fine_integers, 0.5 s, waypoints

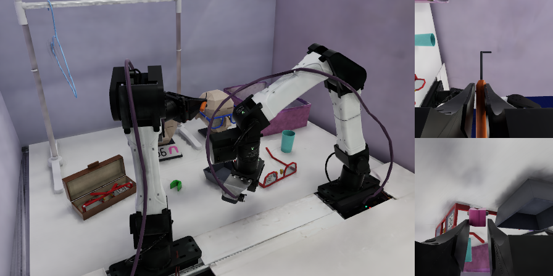R 129 -27 60, 17 -14 -98, 77 64 4, 19. L 321 42 247, 35 -94 4, 0 5 100, 12. Camera -466 417 610, 78 -39 -49, -45 -89 1
12914,-2675,5994,12453,26510,-811,1922,32086,4174,24711,15077,2855,2726,1218

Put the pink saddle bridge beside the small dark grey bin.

11271,-1884,4844,10655,25891,-2046,0,32073,4178,24697,15076,2839,2720,0
